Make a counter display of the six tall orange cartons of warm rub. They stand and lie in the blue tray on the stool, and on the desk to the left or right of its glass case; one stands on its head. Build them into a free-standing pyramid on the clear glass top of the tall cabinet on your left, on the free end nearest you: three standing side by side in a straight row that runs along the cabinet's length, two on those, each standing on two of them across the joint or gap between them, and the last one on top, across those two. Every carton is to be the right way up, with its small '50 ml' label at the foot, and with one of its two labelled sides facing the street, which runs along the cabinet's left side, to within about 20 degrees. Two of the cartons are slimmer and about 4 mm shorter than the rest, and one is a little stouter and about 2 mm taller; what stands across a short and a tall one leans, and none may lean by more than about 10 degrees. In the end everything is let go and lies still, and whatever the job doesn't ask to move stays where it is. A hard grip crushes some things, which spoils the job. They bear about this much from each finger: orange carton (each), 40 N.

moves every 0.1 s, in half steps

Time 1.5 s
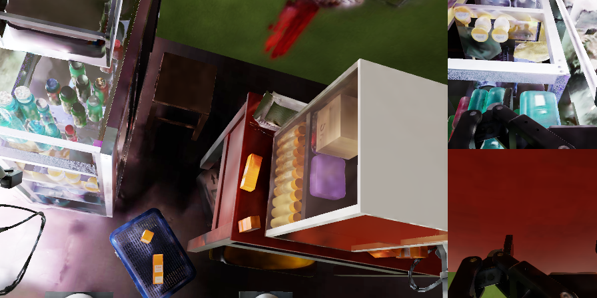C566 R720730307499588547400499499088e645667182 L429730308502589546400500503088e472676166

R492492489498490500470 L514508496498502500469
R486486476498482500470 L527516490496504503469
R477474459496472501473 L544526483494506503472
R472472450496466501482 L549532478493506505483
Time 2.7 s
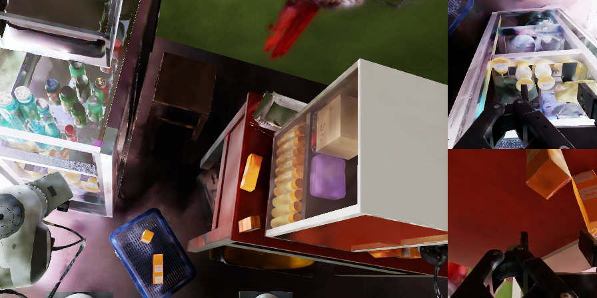C566 R704718281474589538419501441058e647680164 L455749297498596528401494514057e476682160

R471494446503464504500 L553534478486502504500
R469500444503464506500 L554534480485502506500
R474504451503468506500 L554536482484500504500
R478504461503472504500 L554536484484500504500
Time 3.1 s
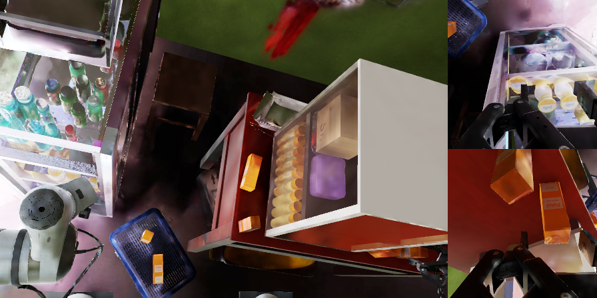C566 R697717269461587531438501421058e649686159 L466758292495599516402492516057e475681162

R489502479500486502500 L554536484484500504500
R499500494 L554536484484498504500
L552536486484498504500
L552538486484498504500
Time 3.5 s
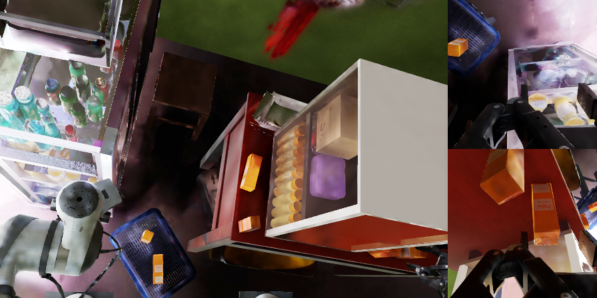C566 R697718267459586530441500419058e650688158 L477766289491600505402491517057e474676167

L552540486484498504500
L551540488486498502500
L549542490488498502500
L549544490490496502500
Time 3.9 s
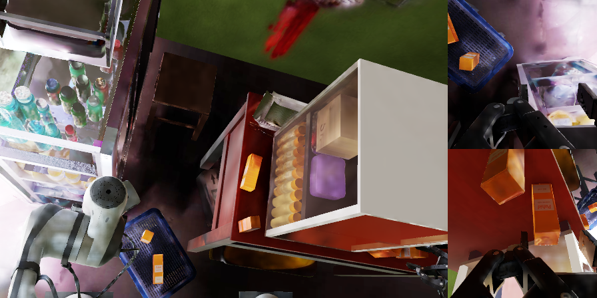C566 R697718267459587529441500419058e650687158 L487774286489599495402490516057e474669177

L549546488490496502500
L547550489490496502500
L543550489490496502500
L543552491492496501500
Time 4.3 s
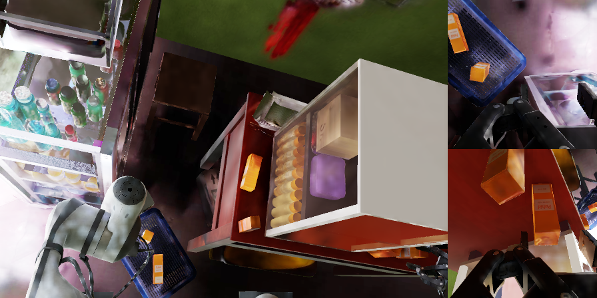C566 R697718267459587529441500419058e650687158 L496785283488598487401490514057e475663189

L541550492494496499500
L541552490493494497500
L539554488493494497500
L539556490494494499500
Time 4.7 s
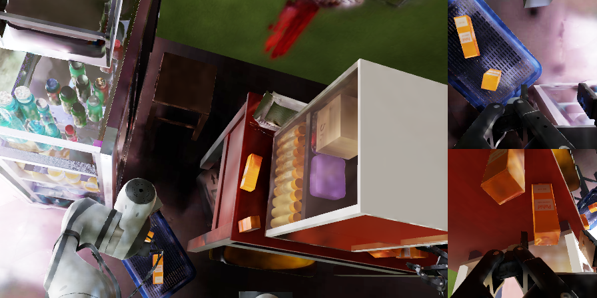C566 R697718267459587529441500419058e650687158 L503795280490598482401492510057e478659202

L539556490496494499500
L541554488495494497500
L539554488497494494500
L539556488497494496500
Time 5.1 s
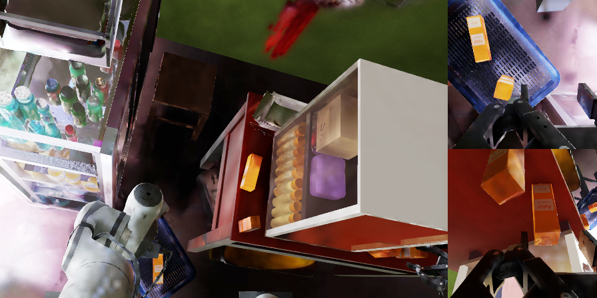C566 R697718267459587529441500419058e650687158 L511807278493597478400495506057e482658216

L538556486497494496500
L540554486495494497500
L541552488497492494500
L543554487497492496500
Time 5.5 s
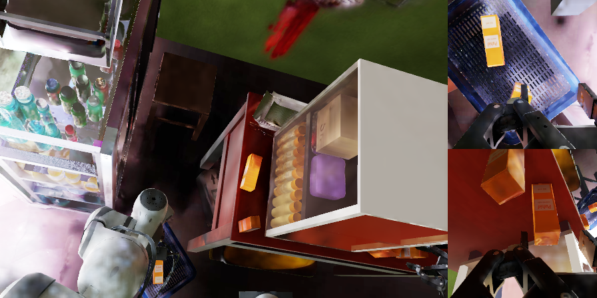C566 R697718267459587529441500419058e650687158 L518818275497597476400497501057e488659231

L542554485497494496500
L544552485497494496500
L543550487499494496500
L544552485499494496500
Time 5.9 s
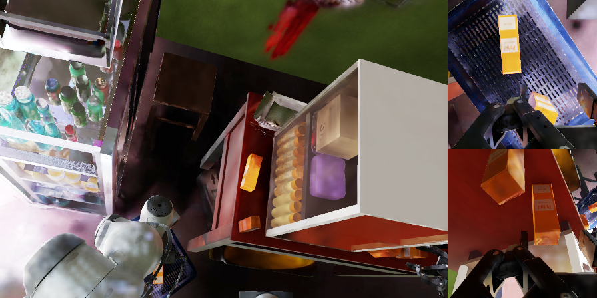C566 R697718267459587529441500419058e650687158 L526828271500597474400499497057e494664245

L544552483500494498500
L542550485
L527530492500498500500
L521524493500496498500
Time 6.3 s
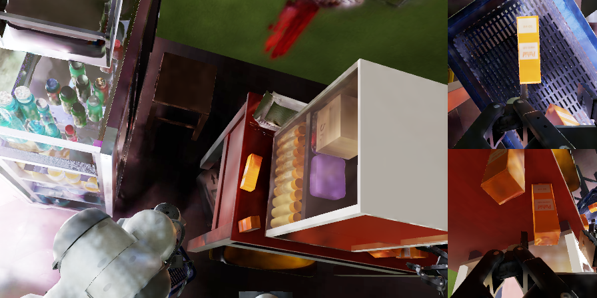C566 R697718267459587529441500419058e650687158 L533837269501596474400500494057e501670255

L517524491
L521530489
L519526493500498500500
L516516496
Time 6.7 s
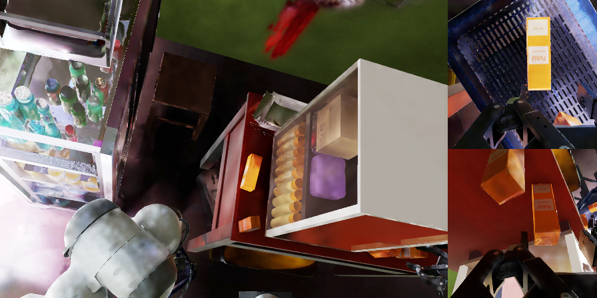C566 R697718267459587529441500419058e650687158 L537842267502596473400500493057e504674260

L509514495
L507514495
L508514497
L510512496500498502500
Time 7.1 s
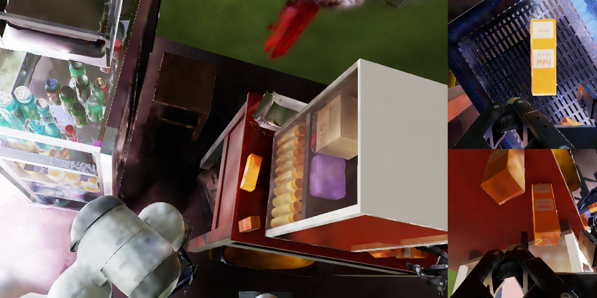C566 R697718267459587529441500419058e650687158 L538844266502596473400500493057e506675262

L509514495
L506508497
L502504500
hold
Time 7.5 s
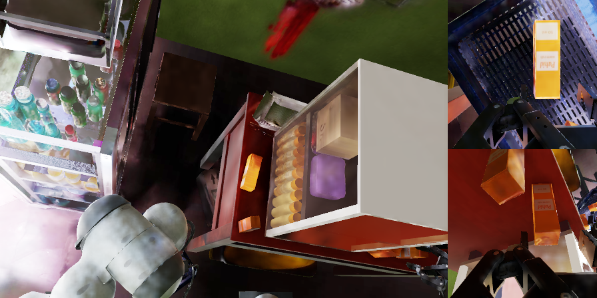C566 R697718267459587529441500419058e650687158 L539846265502596474400499492057e508677263

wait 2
R491516507500496500500 L500516498
R484532515500494500500 L499532494
R479548519500494500500 L500550490
R478550517 L500552490
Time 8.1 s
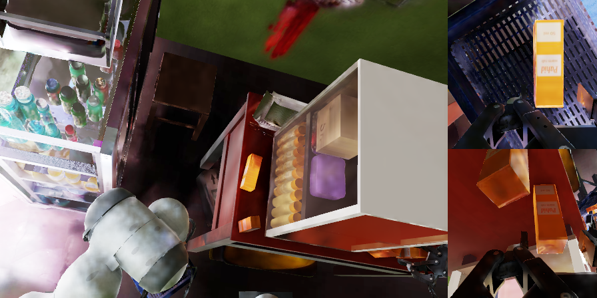C566 R693724270458587527444499417058e651688158 L539852263502596473400499492057e511683268

R479542511 L501542492
R483536509 L501534494
R489524506500500500488 L502524498502500502488
R493516505500498500488 L502518498502500502488
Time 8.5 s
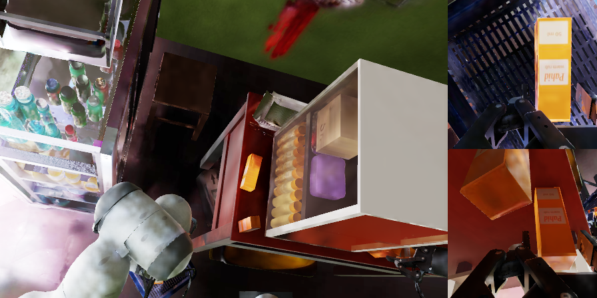C566 R690730272458587527445499417051e650689157 L539858262501597474400499492050e514689272

R496508503500498500460 L502508498500500500460
R498504500500500500460 L500502500500500500460
R500502498500500500460 L500502502500500500460
R500502498502500500464 L500502498500500500467
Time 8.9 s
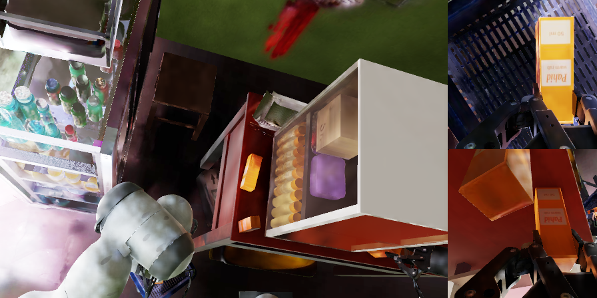C566 R690731272458587527445499417033e650689157 L539859262501597474400499492031e514690273

R500502498502500500468 L500502498500500500469
R498502500500500500468 L500502498500500500469
R498494500500500500468 L500494498500500500469
R498486500 L500486498
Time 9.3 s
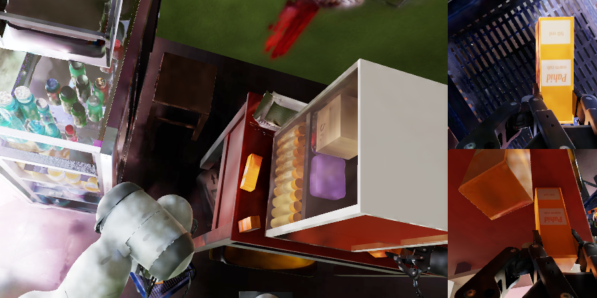C566 R690730272459587527445500417033e650689157 L539858262501597474400499492031e514689272

R500470498 L500470498
R498460498 L502458498
R498452500 L502450498
R496450501 L500448498
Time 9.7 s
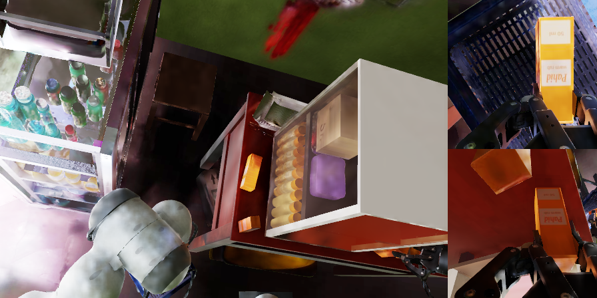C566 R690723272459587527445500417033e651688158 L539850262501597474400499492031e512682267

R498468498 L498468498
R498490498 L498488498
R498504500 L500504498
hold
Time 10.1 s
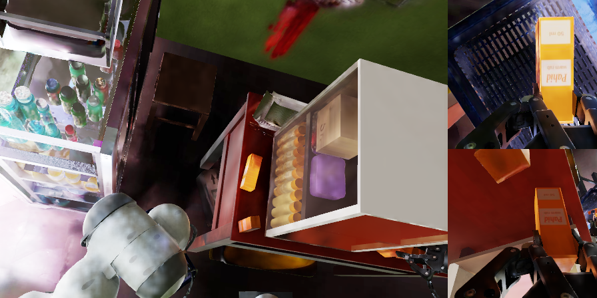C566 R690720272459587527445499417033e651687159 L538848262501597474400499492031e510679264

hold
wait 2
L505482517498496500490
L505464536496494503490
L503430560493492507490
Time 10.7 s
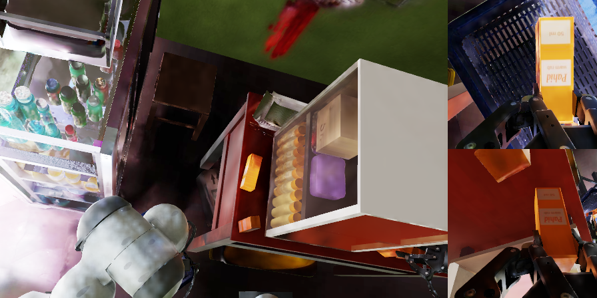C566 R690720272458587527445500417033e651687159 L539845266502596473401499489031e508676262

L497412569492490511490
L493402570494488515490
L487404563497486517490
L485404557498484516490
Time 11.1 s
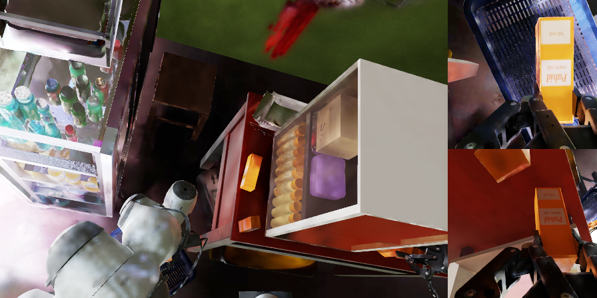C566 R690720272458587527445500417033e651687159 L538826280496595470403490480031e500666249

L486398555500482516490
L486394551500482516490
L487394547502482516490
L489392544505480517490
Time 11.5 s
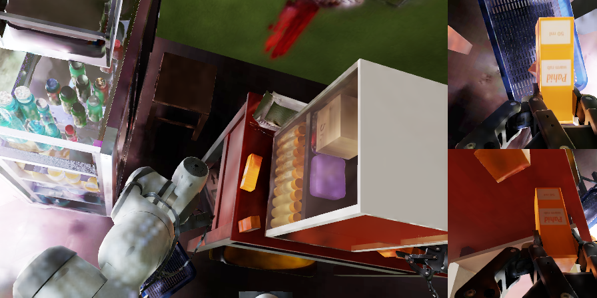C566 R690720272458587527445500417033e651687159 L536805291490595469408480467031e492661239

L487392545507480519490
L488390540507482519490
L488390538509484519490
L487390536511486521490
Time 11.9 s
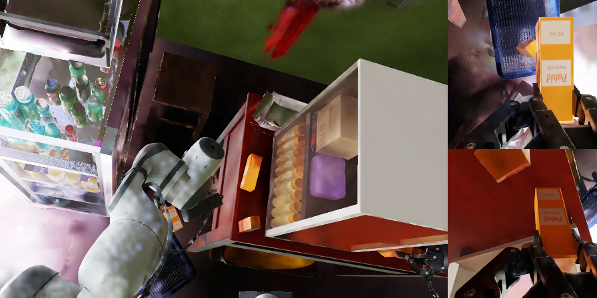C566 R690720272458587527445500417033e651687159 L534780301481595474418470452031e487659231

L487388534514486522490
L489386532514488524490
L487386532516490526490
L486386530518492526490
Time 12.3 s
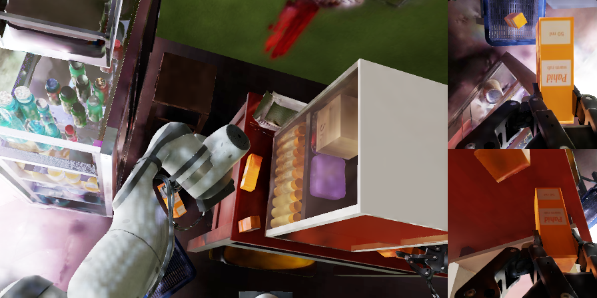C566 R690720272458587527445500417033e651687159 L531759307469593481427464442031e485658228

L488386528520492525490
L488386526520492527490
L488384526523494529490
L488386526523494529490
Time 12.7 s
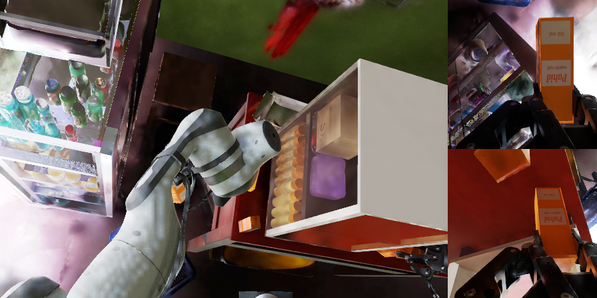C566 R690720272458587527445500417033e651687159 L529733314451587495438461432031e486658227

L488386524524494527490
L484384525524492527490
L483382523524492527490
L477384524524492525490
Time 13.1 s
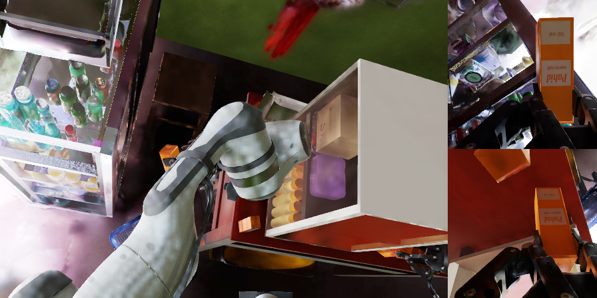C566 R690720272458587527445500417033e651687159 L525709319435576507449464422031e489659228

L475386524526492524490
L464390526528488524490
L460392526528486522490
L448402530525486520490
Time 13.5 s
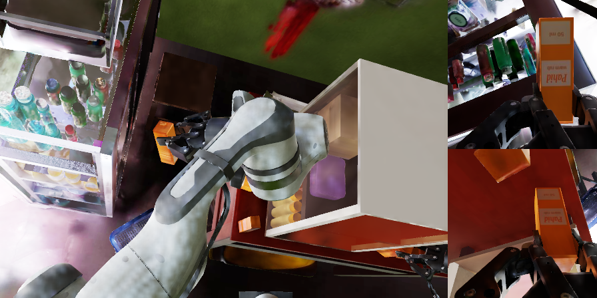C566 R690720272458587527445500417033e651687159 L517686325423562515461473412031e491659230

L438408532527484520490
L440432530523486519490
L448450528519488517490
L449462526517490516490
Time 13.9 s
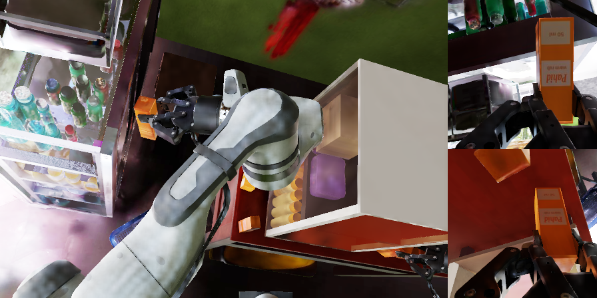C566 R690720272458587527445500417033e651687159 L505673331414549516473484405031e491659232

L445464527516490514490
L441472527516490514490
L439476528514490514490
L439482526512492514490
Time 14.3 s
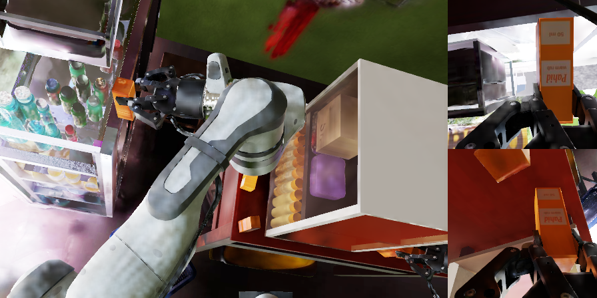C566 R690720272458587527445500417033e651687159 L493668336409539514482491402031e490659232

L441484523512494512490
L462490514509498507490
L469494511507498507490
L469494509505496507490
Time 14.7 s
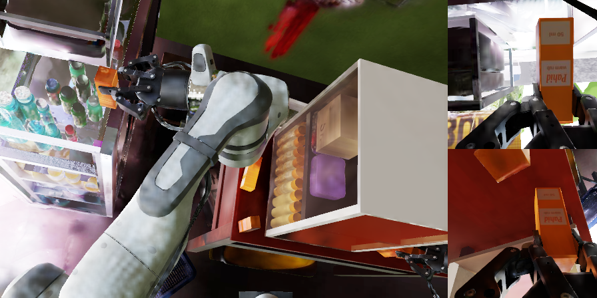C566 R690720272458587527445500417033e651687159 L485666339407533513485496401031e488659232

L463496512505496507490
L472496512505498505490
L481494507505500505490
L483496505
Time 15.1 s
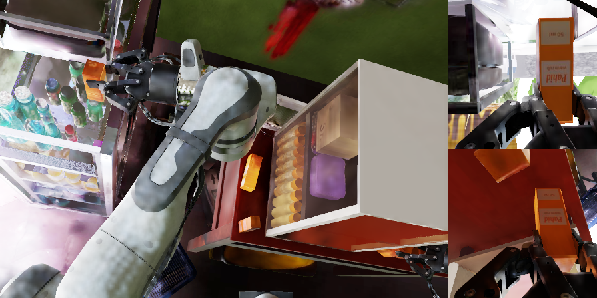C566 R690720272458587527445500417033e651687159 L480666342405529512487498401031e487659232

L483498505502498502490
L482496503503498504490
L486496504
L487496506505500503490
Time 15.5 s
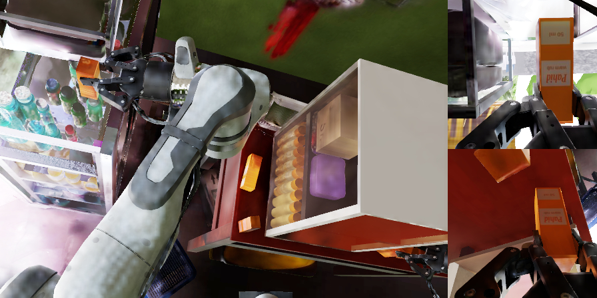C566 R690720272458587527445500417033e651687159 L477666343405528512487498401031e487659232

L488496502
L492496501
L500498498
hold
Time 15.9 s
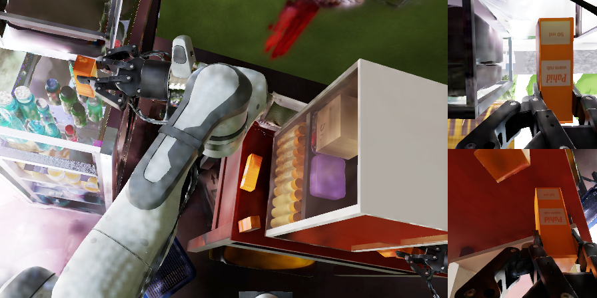C566 R690720272458587527445500417033e651687159 L476666343404527512488500401031e486659231

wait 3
R499484494501502504490 L500506498
R496468488503506506490 L500516500
R493446481504508510490 L500526500
R490438477504508510490 L500528500
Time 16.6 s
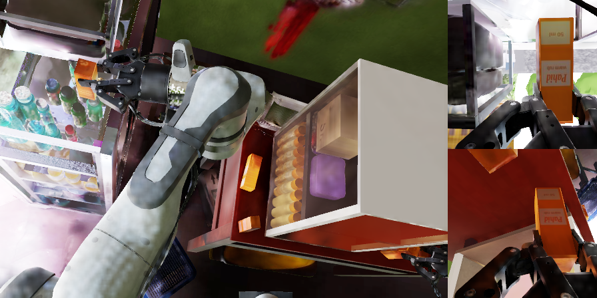C566 R689713269456584531441499419033e650688158 L476669343404526512488500401031e486659231

R489434481504506510490 L498524500
R487432484501506508490 L498518500
R481434485499506508490 L500512500
R481434485499506508490 L500510500
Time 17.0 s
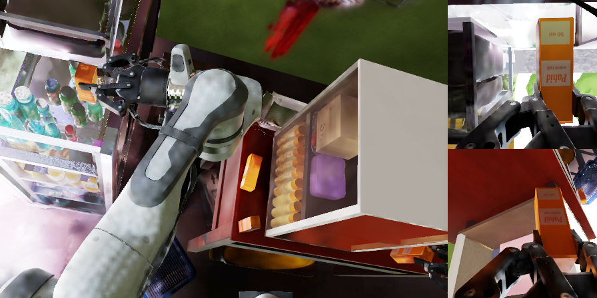C566 R686699266453581535437497422033e649687158 L476672343404526512488500401031e486659231

R479438485497506507490 L500506500
R479438485495506507490 L500506500
R476436486495504507490 L500506500500500498521
R476436486495504507490 L500506500500500498521
